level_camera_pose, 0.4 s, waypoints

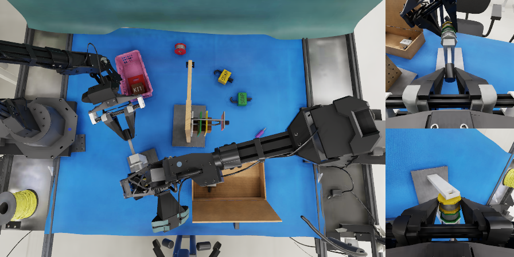R -131 659 -33, -45 88 -18, -83 -48 -28, 37. L -185 657 107, 31 35 -89, -95 1 -32, 18. Camera 771, 1 98 19, 100 -1 0
R467665242455588482417452472037 L454664277531535411405501468018

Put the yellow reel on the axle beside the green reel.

R467664242454587482417451473026 L455664274530535411405501468014
